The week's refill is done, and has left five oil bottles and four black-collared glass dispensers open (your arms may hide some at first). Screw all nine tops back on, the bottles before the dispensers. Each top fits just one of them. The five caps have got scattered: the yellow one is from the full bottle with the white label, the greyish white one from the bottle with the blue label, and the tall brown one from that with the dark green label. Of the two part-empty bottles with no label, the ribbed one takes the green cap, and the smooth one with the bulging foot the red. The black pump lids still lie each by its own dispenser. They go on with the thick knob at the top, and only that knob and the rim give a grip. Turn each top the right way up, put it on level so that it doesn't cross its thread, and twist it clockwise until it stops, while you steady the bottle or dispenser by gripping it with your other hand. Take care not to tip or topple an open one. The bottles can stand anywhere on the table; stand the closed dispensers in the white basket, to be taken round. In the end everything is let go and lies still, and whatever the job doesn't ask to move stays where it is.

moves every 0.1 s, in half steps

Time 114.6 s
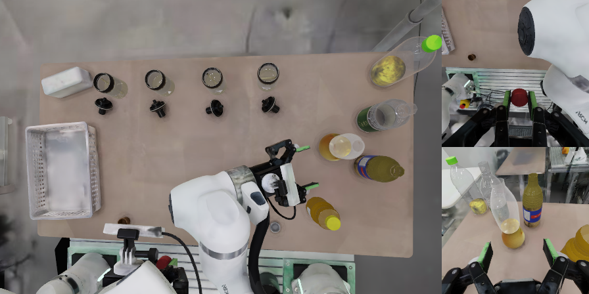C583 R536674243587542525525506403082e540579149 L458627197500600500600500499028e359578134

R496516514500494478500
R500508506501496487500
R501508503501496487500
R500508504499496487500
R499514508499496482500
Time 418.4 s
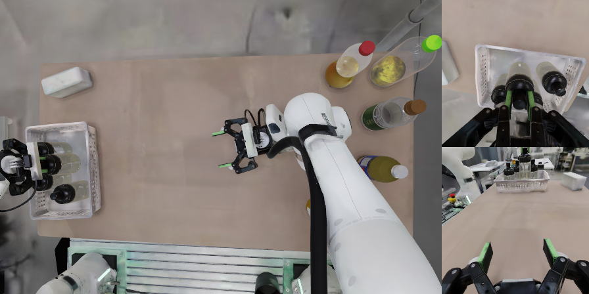C583 R469696251406526478477501597083e546591183 L358669241501600500517500402022e344579123

L497532501
L498526504
L498516504
L498514504
L497516503
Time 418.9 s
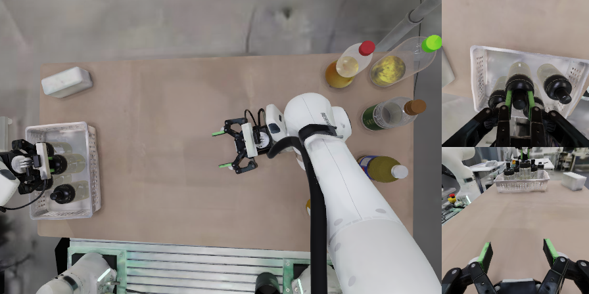C583 R469696251406526478477501597083e546591183 L358675241501600500517500402022e345579125

L497516503
L497514503
L499510502
L498506504
hold
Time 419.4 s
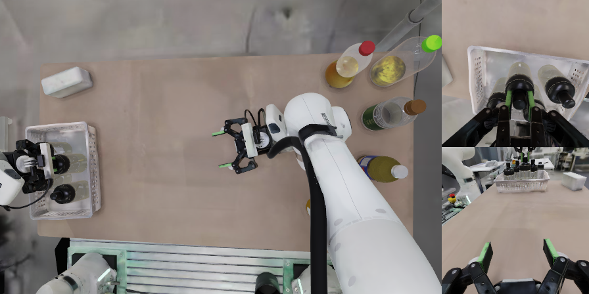C583 R469696251406526478477501597083e546591183 L358678241501600500517500402022e345578125

hold
hold
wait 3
L500506500
L500512500
L500512500
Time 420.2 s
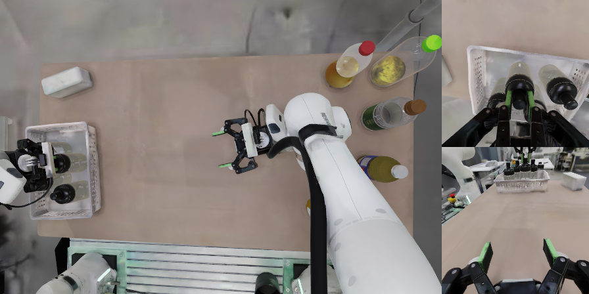C583 R469696251406526478477501597083e546591183 L358679241500600500517500402022e345578126

L500510500
L501510498
L501510498
L500514500
L499512502
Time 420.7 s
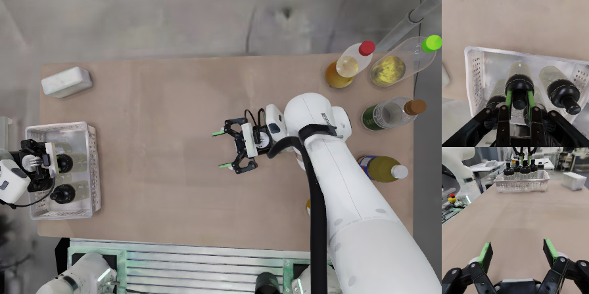C583 R469696251406526478477501597083e546591183 L358681241500600500517500402022e345578127

L500512500
L500512500
L498514499
L498516499
L500500500
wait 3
L500500500500500500526
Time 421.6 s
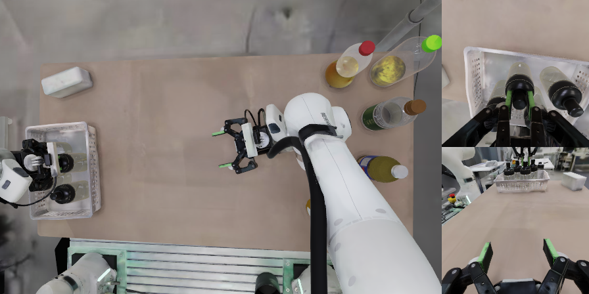C583 R469696251406526478477501597083e546591183 L358682241500600500517500402022e345578128

L500500500500500500526
L500500500500500500526
L499502497500500500518
L499502497500500500510
hold
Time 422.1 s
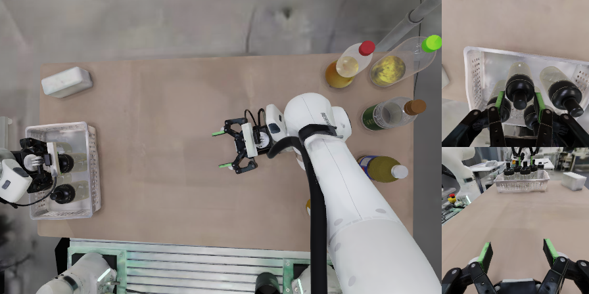C583 R469696251406526478477501597083e546591183 L358682241500600500517500402048e345578128

hold
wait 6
L500476500
L500452500
L501432498
L501432498
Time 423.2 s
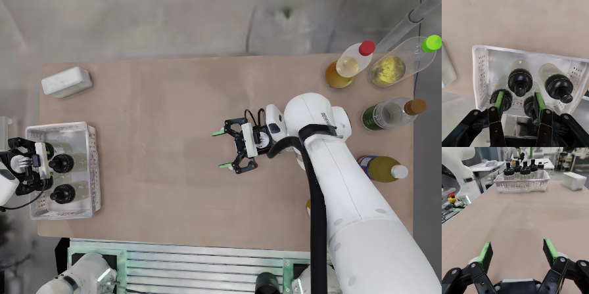C583 R469696251406526478477501597083e546591183 L358672241500600501517501402048e344579124

L500428500
L500416500
L499444497
L501484498
L502512501
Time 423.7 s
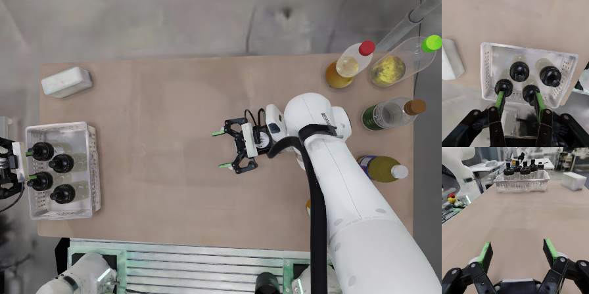C583 R469696251406526478477501597083e546591183 L358660241500600500517500402048e344579122

L501504503
hold
hold
hold
hold
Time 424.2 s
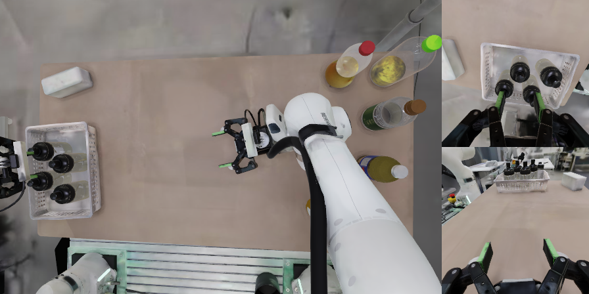C583 R469696251406526478477501597083e546591183 L358660241500600500517500402048e344579122

hold
hold
hold
hold
hold
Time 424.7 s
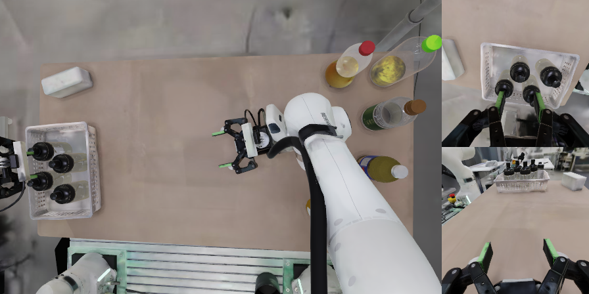C583 R469696251406526478477501597083e546591183 L358660241500600500517500402048e344579122

hold
hold
hold
hold
hold
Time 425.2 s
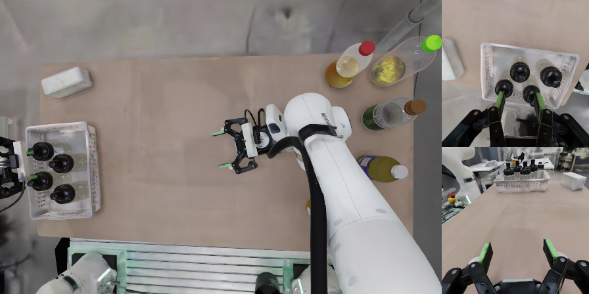C583 R469696251406526478477501597083e546591183 L358660241500600500517500402048e344579122

done
